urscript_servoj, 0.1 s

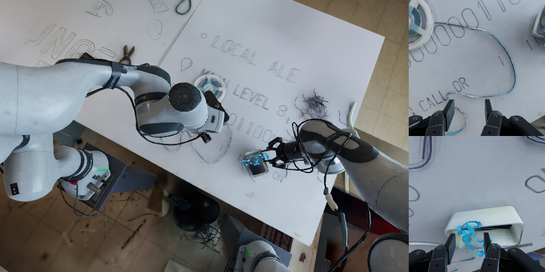R joints -19 23 23 -134 33 130 33, 402 -266 58, -34 52 -78, -83 -55 0, 43. L joints -49 -1 0 -137 3 141 -22, 339 33 204, 9 -5 -100, -51 -86 0, 46. Camera 169 -73 943, 21 11 -97, 46 -89 0
servoj([-0.3234, 0.4005, 0.4045, -2.3453, 0.5837, 2.2716, 0.5695]) # right
rq_move(132) # right
servoj([-0.8626, -0.0212, 0.0051, -2.3875, 0.0520, 2.4544, -0.3798]) # left
rq_move(124) # left

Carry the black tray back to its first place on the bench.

servoj([-0.3029, 0.2852, 0.4026, -2.3963, 0.5312, 2.3024, 0.6136]) # right
rq_move(134) # right
rq_move(127) # left
